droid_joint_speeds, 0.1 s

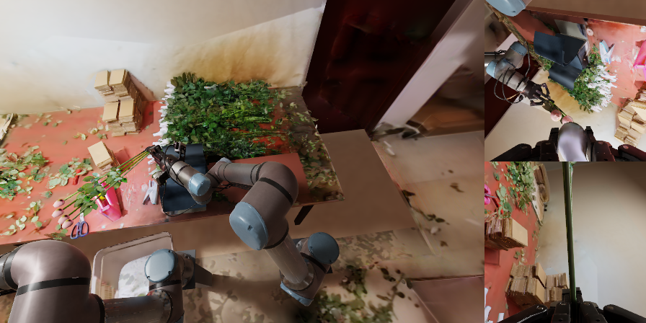R joints 136 -59 102 -219 -89 -261, 436 354 353, 67 73 -9, 17 -4 99, 7. L joints 187 -78 84 -28 -139 129, 24 664 400, 82 -52 -24, 32 76 -56, 32. Camera -127 -3 1103, 52 -3 -85, -10 -100 -2

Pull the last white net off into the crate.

[0.00, 0.00, 0.00, 0.00, 0.00, 0.00, 1.00, 0.00, 0.00, 0.00, 0.00, 0.00, -0.01, 0.24]
